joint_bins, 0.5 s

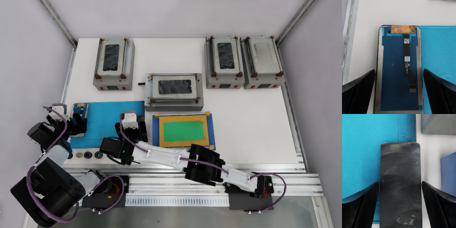R joints 76 142 120 -48 52 64, 233 185 42, 81 1 -58, 4 -100 4, 68. L joints 46 78 22 18 37 25, 277 461 48, 87 3 -49, 4 -100 1, 75. Camera 20 24 844, 34 0 -94, 0 -100 0

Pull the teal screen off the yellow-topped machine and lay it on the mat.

126 132 125 137 127 126 187 129 141 122 145 128 128 179
